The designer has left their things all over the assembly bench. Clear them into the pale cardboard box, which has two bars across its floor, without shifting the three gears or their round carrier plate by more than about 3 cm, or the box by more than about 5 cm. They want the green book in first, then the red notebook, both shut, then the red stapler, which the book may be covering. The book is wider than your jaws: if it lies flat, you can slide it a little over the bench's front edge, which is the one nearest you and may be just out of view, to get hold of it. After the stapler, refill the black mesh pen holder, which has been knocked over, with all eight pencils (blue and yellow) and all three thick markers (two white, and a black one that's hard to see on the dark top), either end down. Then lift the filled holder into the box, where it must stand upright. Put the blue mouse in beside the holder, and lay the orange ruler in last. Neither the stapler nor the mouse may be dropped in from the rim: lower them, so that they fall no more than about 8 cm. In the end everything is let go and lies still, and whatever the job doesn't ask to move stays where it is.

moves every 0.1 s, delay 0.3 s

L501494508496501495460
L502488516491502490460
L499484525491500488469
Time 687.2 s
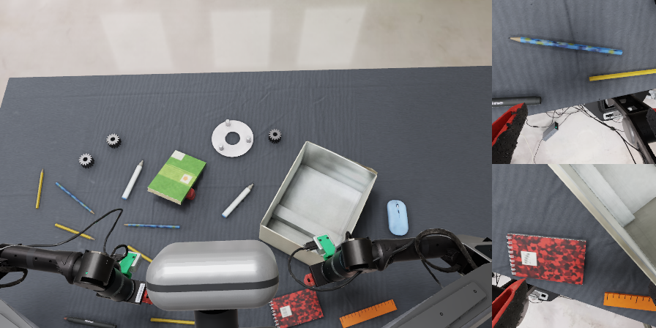C565 R548774300485599502594513532090 L429770287509599493598489481090

L498484527491499488489
L498484526490499488500
L499484525490499488500
L499491517495499494500
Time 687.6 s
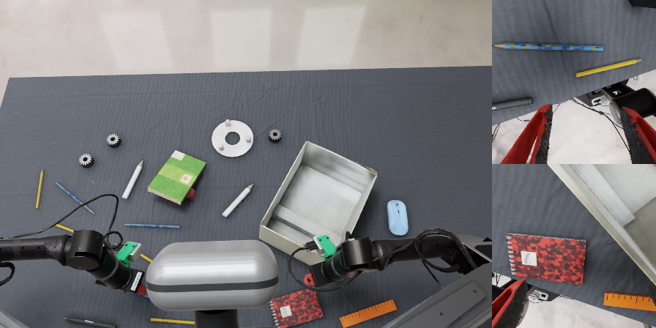C565 R548774300485599502594513532090 L430765291523595479594473478048

L499497508
hold
hold
L503500499500500499500
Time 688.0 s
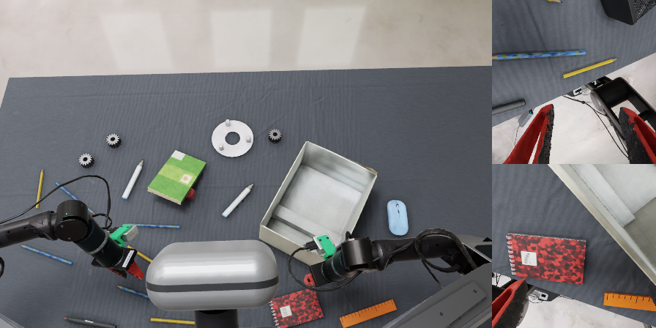C565 R548774300485599502594513532090 L429760299535589470589459482046

L507500498499500497500
L513500498498499493500
L520499497497498489500
L525499498496497486500
L529498499496496484500
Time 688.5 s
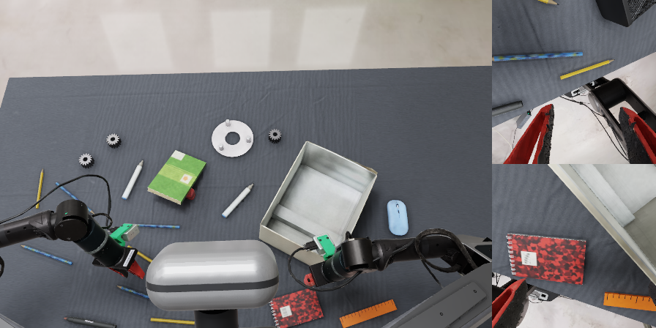C565 R548774300485599502594513532090 L431760299538588470588456482046

L531496502496494482500
L533494505496493480500
L533494510496490479500
L532493515497487479500
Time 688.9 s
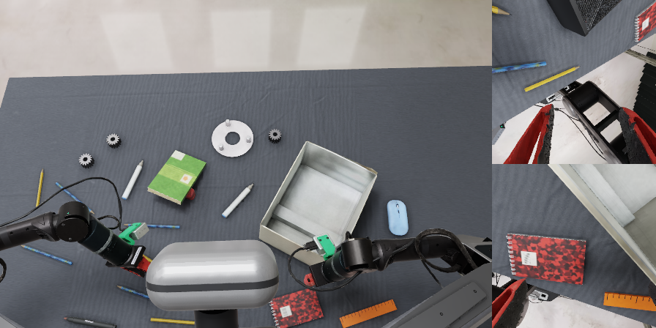C565 R548774300485599502594513532090 L442758300557577470577438488046

L529493520497485480500
L525494527498483481500
L520497534499480482500
L514501538499478484500
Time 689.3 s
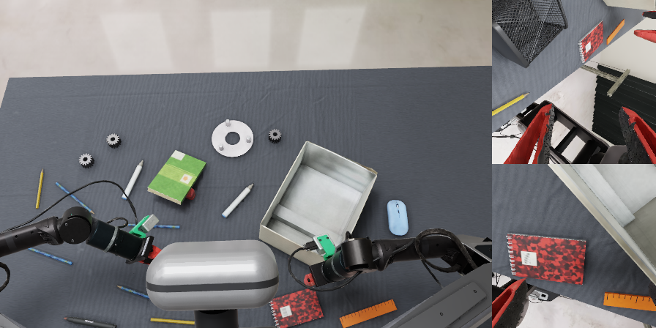C565 R548774300485599502594513532090 L455753306581555480556417499046

L507506541499477486500
L499512543500476489500
L491518543500474493500
L485524541499474496500
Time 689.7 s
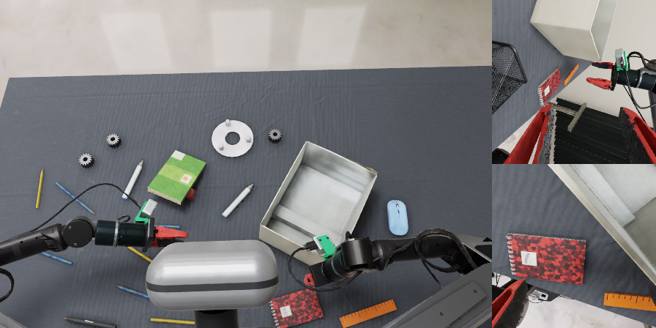C565 R548774300485599502594513532090 L461751322594533507532406510046

L479528539499475499500
L474532535499476501500
L471535529497477503500
L469536523497478505500
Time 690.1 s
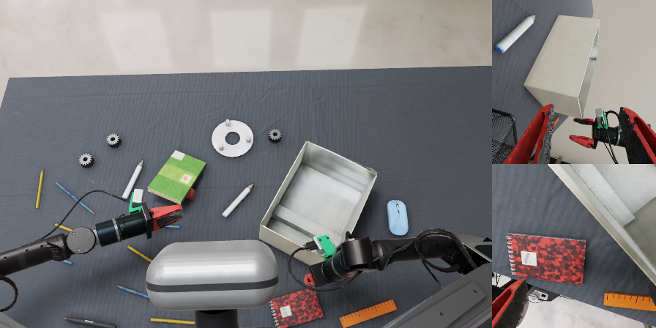C565 R548774300485599502594513532090 L455756340588524542519403516046

L469536518497480506500
L471534513497483506500
L475530508497487505500
L480525504497490505500
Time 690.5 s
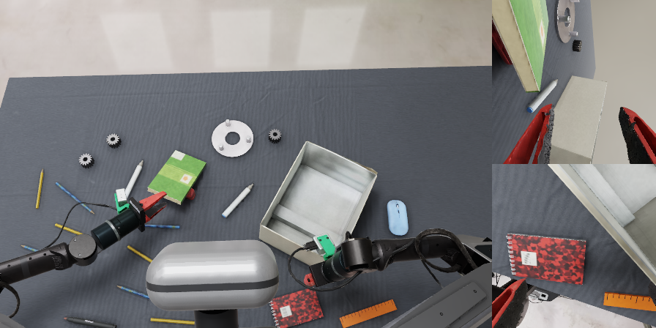C565 R548774300485599502594513532090 L441768353568529568517404523046

L485520502498492504500
L493512500498495502500
L499507498
L503502498
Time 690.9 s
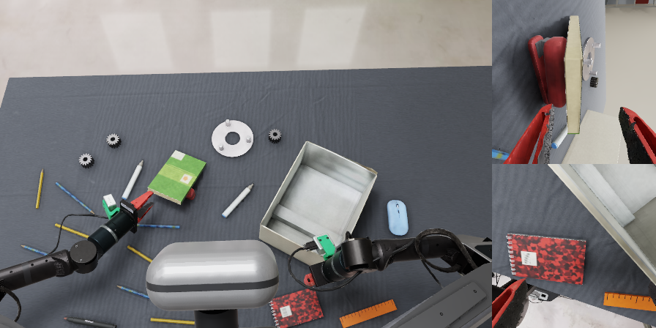C565 R548774300485599502594513532090 L430778357551535578520406529046

L504501498
L504501499
L503501499
L504501499
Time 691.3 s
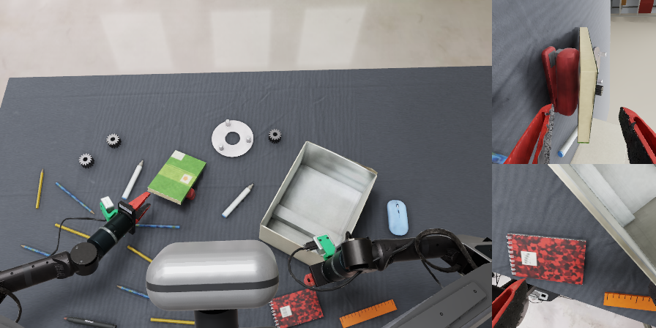C565 R548774300485599502594513532090 L428780357548537579520407531046

L503501499
L502501499
hold
hold
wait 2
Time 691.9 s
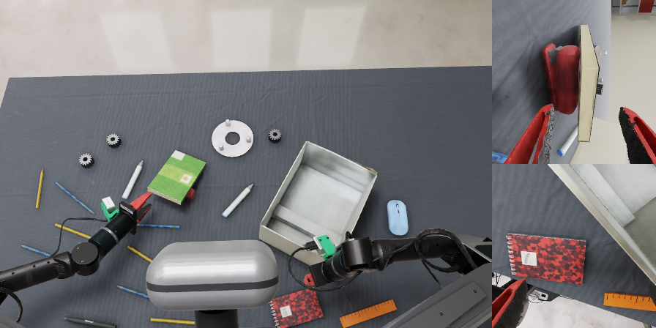C565 R548774300485599502594513532090 L429781356549537579520407531046

L504501503500500500493
L509503506500500500493
L513504509
L514504510
L511502508
L510502510
L508503512
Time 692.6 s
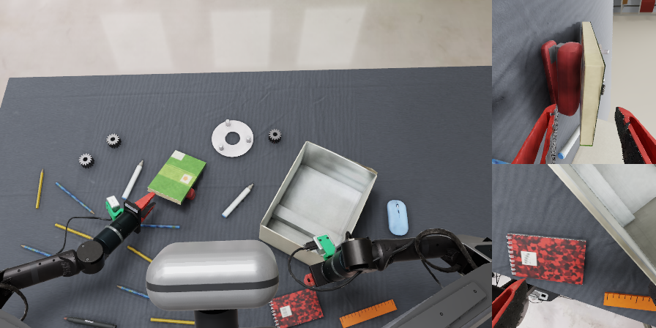C565 R548774300485599502594513532090 L432782358549538579520407532040

L508504514
L509504514
L510504514
L510503513
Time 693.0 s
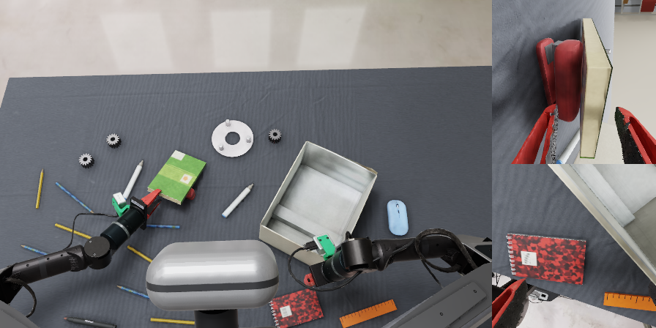C565 R548774300485599502594513532090 L435784362549538579520407532040

L511503513
L508502511
L505501507500500500460
L503499503500500500460
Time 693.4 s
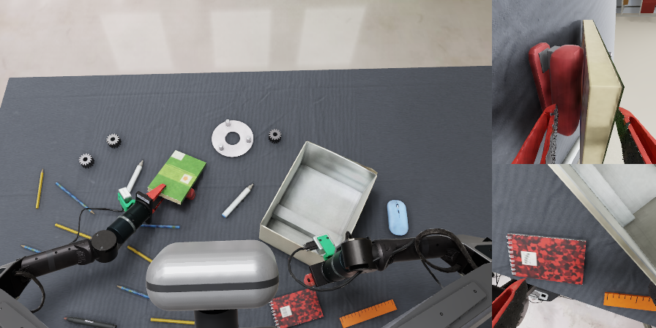C565 R548774300485599502594513532090 L438786366548538579520407532040

L501498502501500500474
L499501500500500500486
L499500500500500500486
L499500501500500500485
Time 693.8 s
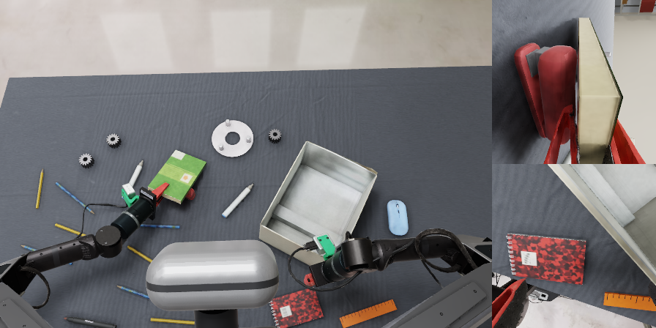C565 R548774300485599502594513532090 L440786369548537579520407531015

L498475499
L497451497
L511444501498494495490
L521447511496487491490
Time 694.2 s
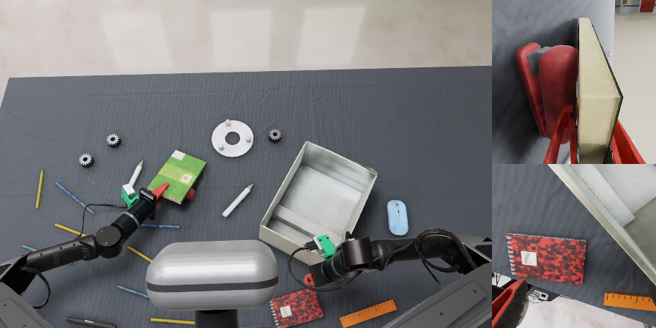C565 R548774300485599502594513532090 L440786369548538579520408532015

L536454510494486489490
L550453507494489488490
L552452508495489488490
L550451509495488488490
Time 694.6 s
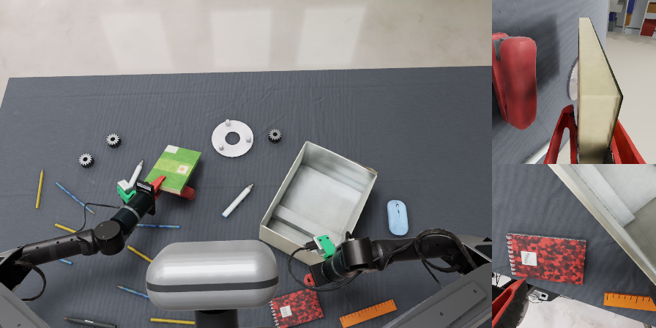C565 R548774300485599502594513532090 L442772369538542582508410542015

L550451508495489488490
L551451508496489489490
L536463505500495493490
L523477503503501497490
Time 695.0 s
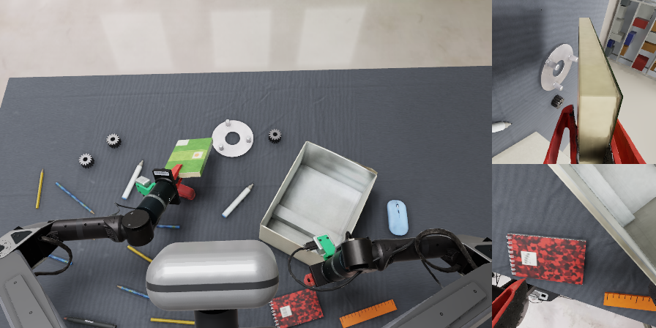C565 R548774300485599502594513532090 L456759372527547584483416552015

L506491502
L499495502
L498495502
L498495503
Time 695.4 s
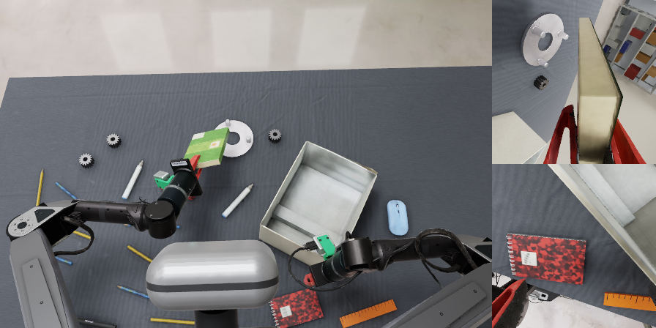C565 R548774300485599502594513532090 L468749374525547584473420553015

L499495503
L499496502
L499497501
hold
hold
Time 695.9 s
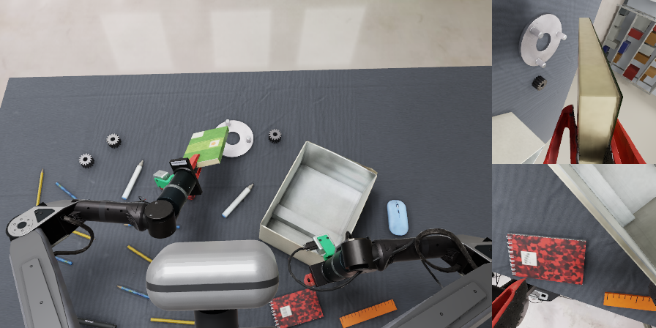C565 R548774300485599502594513532090 L468749374525547585473419552015

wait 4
R499482500499506505460
R499464501497512510460
R502454504498515513473
R503454504499516513492
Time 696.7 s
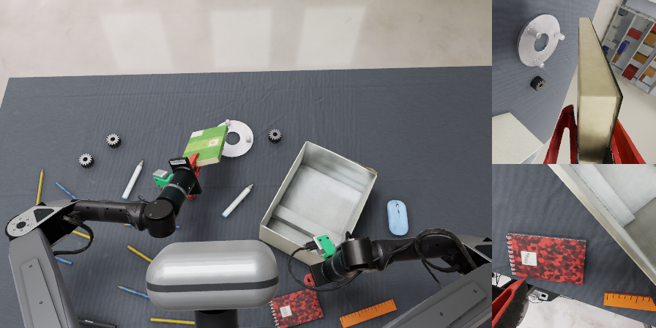C565 R547773300484599501594515531084 L467748374525546585473419552015

R503472503500511507500
R503490503501504502500
hold
hold
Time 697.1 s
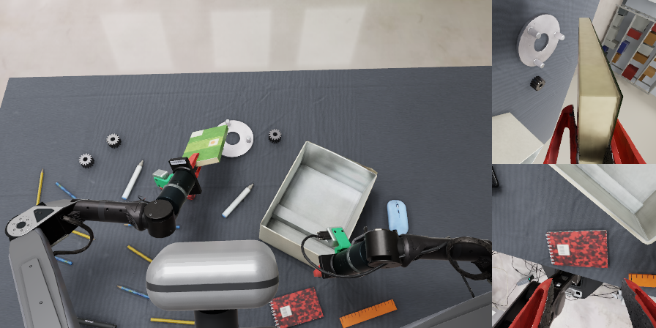C565 R547758300469595501594531513051 L467748374525546585473419552015

R498500503500501501500
R491499514499505504500
R481499531498509508500
R470498547498511512500
R461497558497514515500
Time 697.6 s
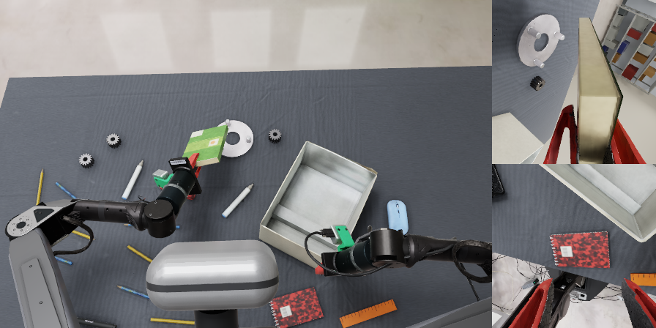C565 R547756302467594502594533510051 L467748374525546585473419552015

R454496568496516517500
R449495575496517518500
R446494579496518520500
R444492580496517521500
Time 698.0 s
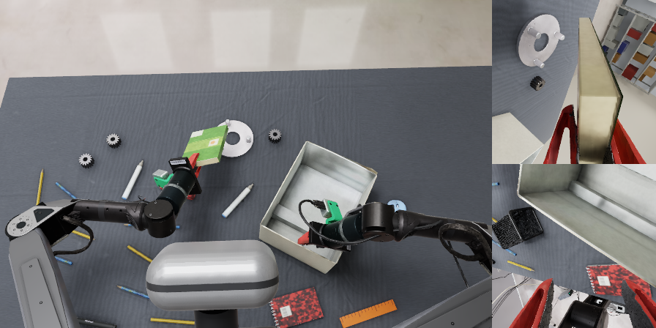C565 R534755320451587506587549491051 L467748374525546585473419552015

R445492578496517520500
R446492572496516520500
R449492564497513519500
R456493556497511516500
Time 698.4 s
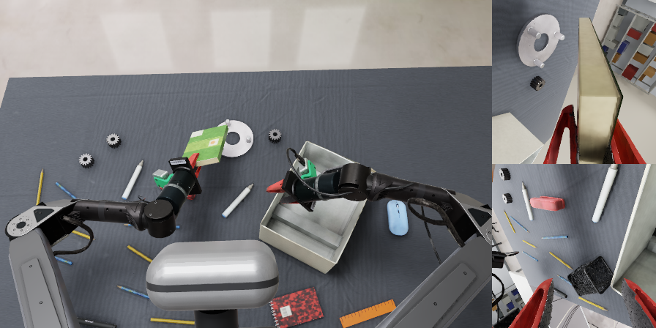C565 R514751351432571517563569466051 L467748374525546585473419552015

R463493545497510513500
R471495532498507510500
R481498518499503506500
R491501507499501503500
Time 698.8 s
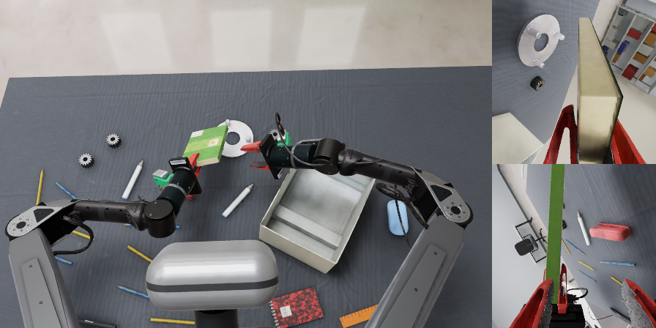C565 R496747376421554529536580452051 L467748374525546585473419552015

R497501501
hold
hold
hold
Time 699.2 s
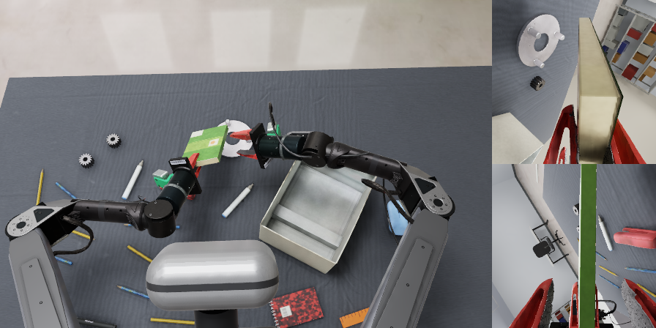C565 R490746383418548532528581449051 L467748374525546585473419552015

hold
R494504502
R490506504
R486507504
R487506503
R489506503
R490506503
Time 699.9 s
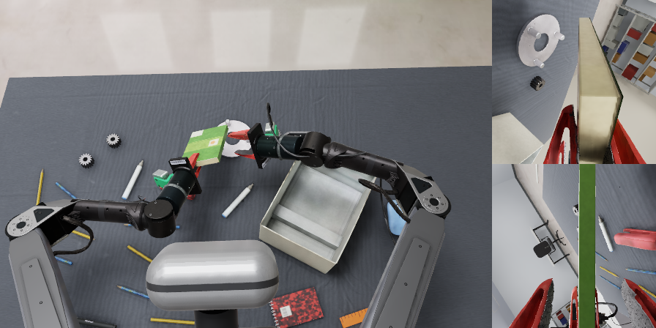C565 R488747383418548532527581448051 L467748374525546585473419552015

R492504503
R492504502
R493504502
R493504502
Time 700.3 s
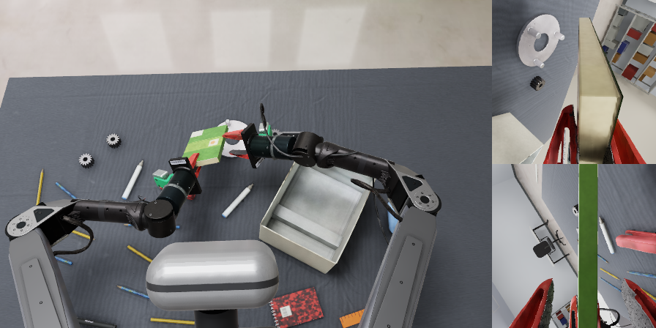C565 R485749385418548531528581448051 L467748374525546585473419552015

R494503502
R494502502
R495503502
R495503502
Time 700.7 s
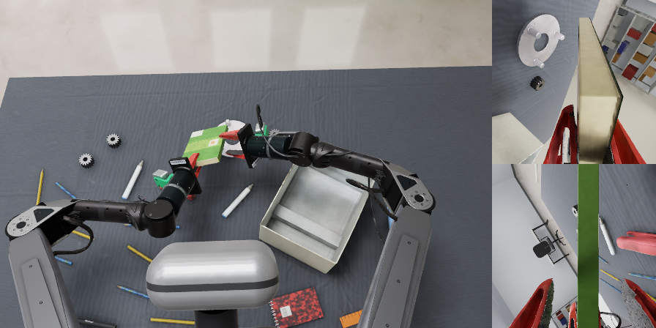C565 R482751385418548531528581448051 L467748374525546585473419552015

R495502501
R496501501
R496502501
R497502501
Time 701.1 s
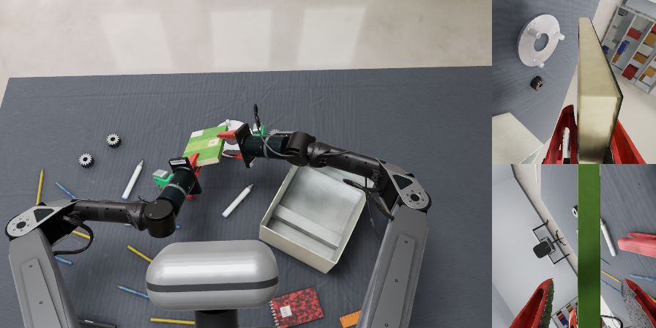C565 R481752386418548531527581448051 L467748374525546585473419552015

R496502501
R496502501
R496502501
R497502501
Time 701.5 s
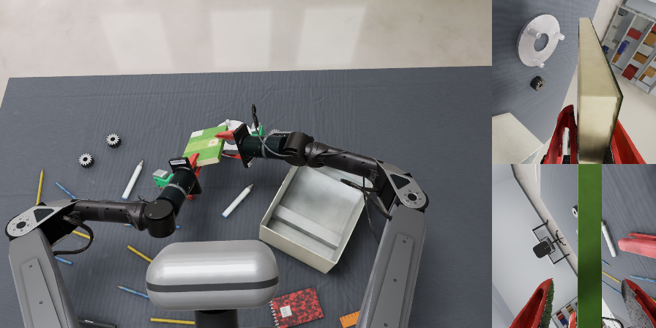C565 R480752386418548531527581448051 L467748374525546585473419552015

R497501501
R497502501
R496502501
R496502501
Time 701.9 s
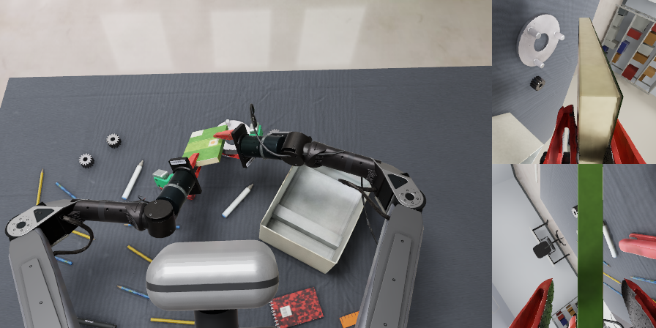C565 R479753387418548531527581448051 L467748374525546585473419552015

R497501501501500500460
R499500500501500500460
R500500500500500500463
R500500500500500500482
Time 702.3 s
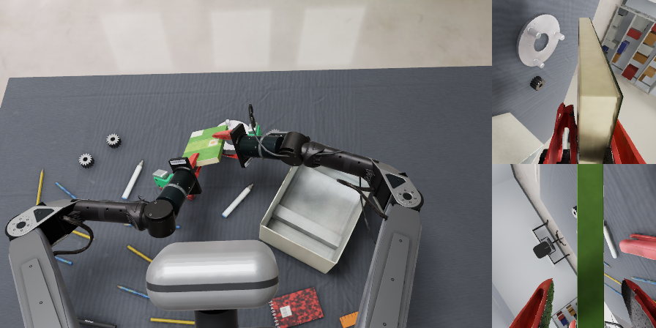C565 R478754387418548531527581448044 L467748374525546585473419552015

R499500500500500500486
R500500500500500500486
R499500500500499500486
R499500500
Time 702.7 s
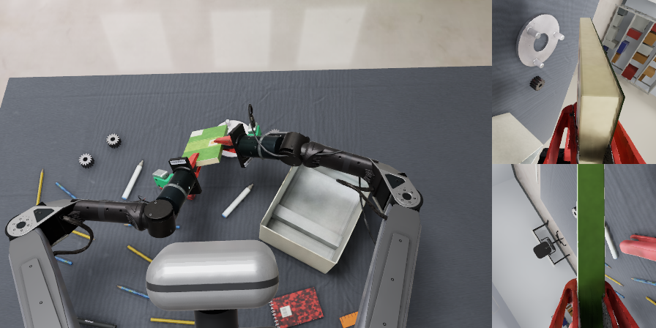C565 R477754387418548532527581448015 L467748374525546585473419552015

hold
hold
hold
hold
hold
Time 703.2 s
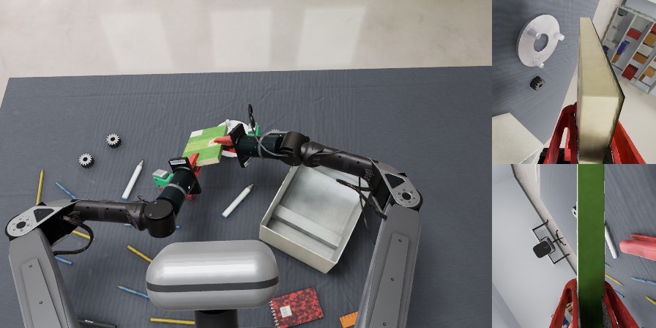C565 R477754387418548531527581448015 L467748374525546585472419552015

L501500500500500500525
L501500500500500500525
L501501499500500500520
R500497501 L501504498
R500497501 L501504498
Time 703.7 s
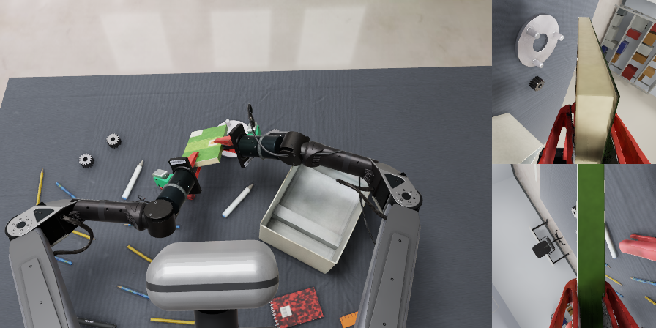C565 R477754387418548531528581448015 L467748375525546586472419551027

R500497501 L500503499
R500497501 L500503499
R500498501
hold
L497497495
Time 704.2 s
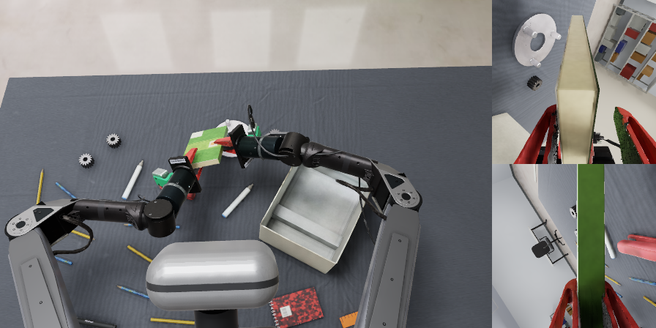C565 R477755387418548531528581448015 L467747375525545586472418551038

L494494491
L492492488
L489492490
L489491490
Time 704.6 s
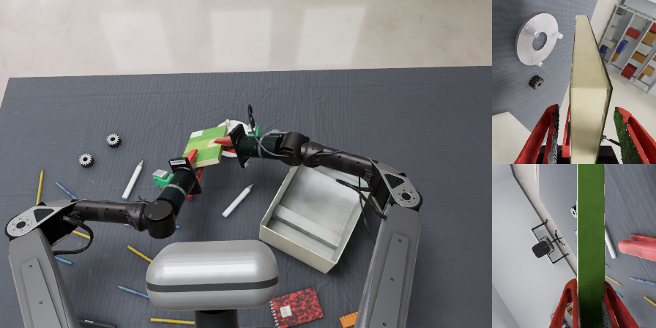C565 R477754387418548531528581448015 L467747373525546585472419552038

L489491490
L490491490
L490491490
L492494493
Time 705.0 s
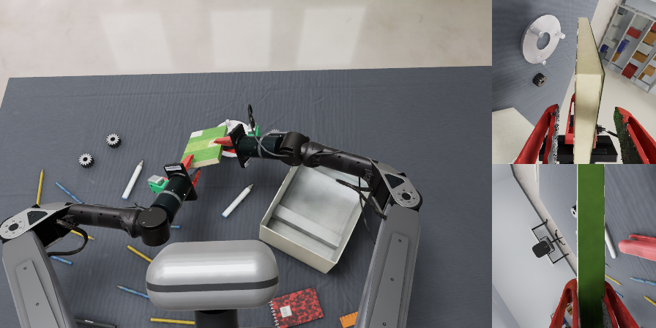C565 R477754387418548531528581448015 L465745368525546585473419552038

L490493496500502501500
L487491498500504501500
L483488499501504500500
L481488500501503500500
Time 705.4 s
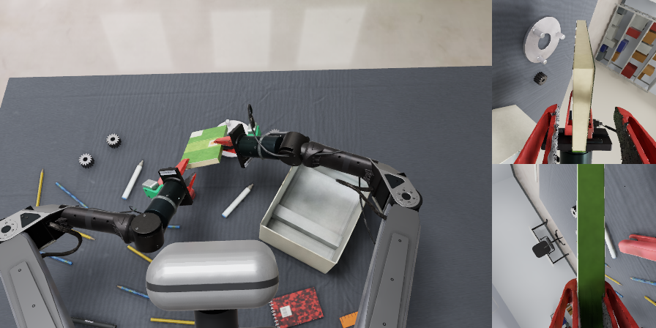C565 R477754387418548531528581448015 L463743365526546585473419552038

L482489499501504501500
L483488499501504501500
L482488499501503500500
L482488499501503500500
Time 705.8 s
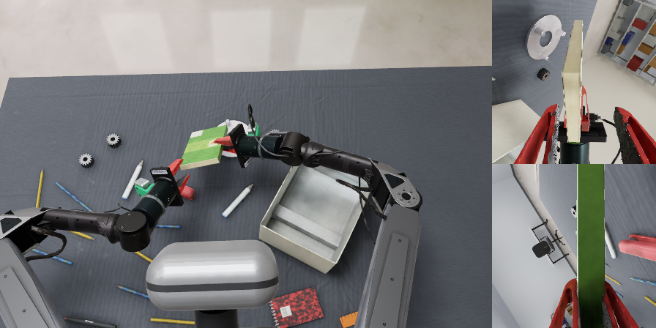C565 R477754387418548531528581448015 L459740363532547583476420554038

L486491500
R505497499501499498490 L491494501
R510493499502497497490 L497497500
R514491499502496496490 L500498499
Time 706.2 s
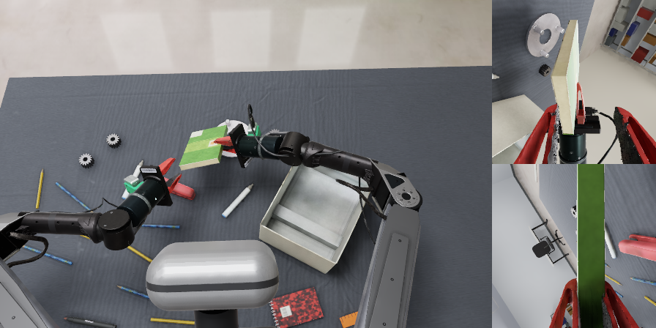C565 R477754387418548531528581448015 L454736362536546581479419555038

R517491500501497497490
R517492499501497497490
R516493498501497496490
R515493498501497496490
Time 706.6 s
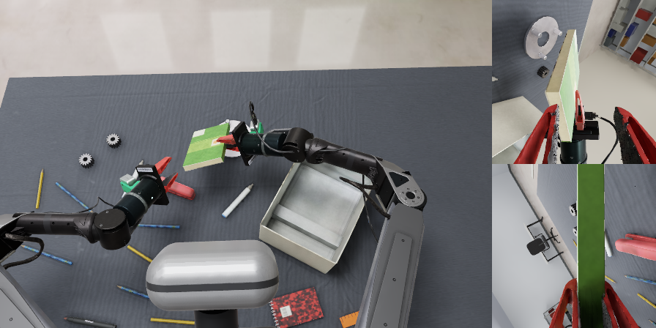C565 R480752387418550529532581451015 L453736362536546581479419555038

R515492498501496496490
R511495499501497498490
R512494500501498498490
R514494499501497497490
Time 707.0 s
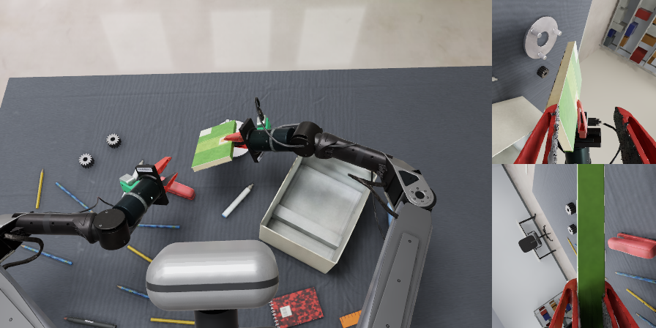C565 R485749386419553525538581455015 L453735362536546581479419555038

R516492499501497496490
R517492500501497496490
R517493500501497496490
R517493500501497496490
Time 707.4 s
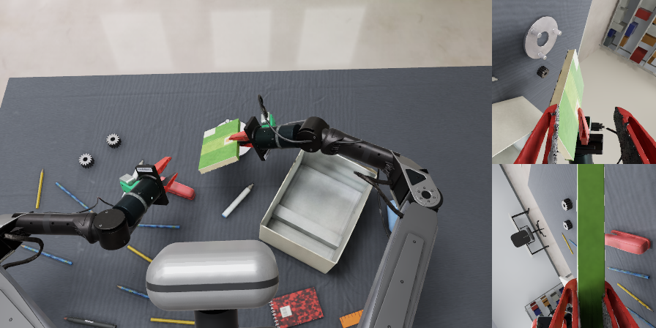C565 R489746385419555522543580458015 L453735362536546581479419555038

R517492500501497496490
R517492500501497497490
R513495501500498498490
R513496500500498497490
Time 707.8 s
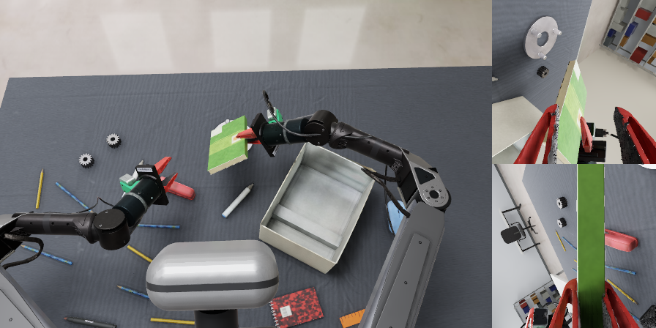C565 R494743385421558519549579462015 L453735362536546581479419555038

R514494499501497497490
R516492499501496497490
R517492500501497496490
R517492500501497496490
